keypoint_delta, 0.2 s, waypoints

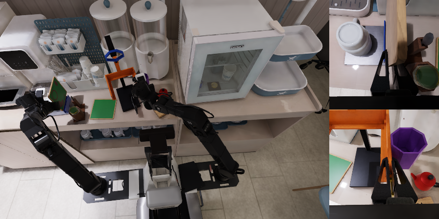R -138 708 574, -35 38 86, 93 0 37, 6. L -611 795 526, -10 63 77, 99 1 13, 6. Camera 917, -1 86 52, 100 2 0

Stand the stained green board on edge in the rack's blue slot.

R500501500506498502495498498 L500511501496504496507504497
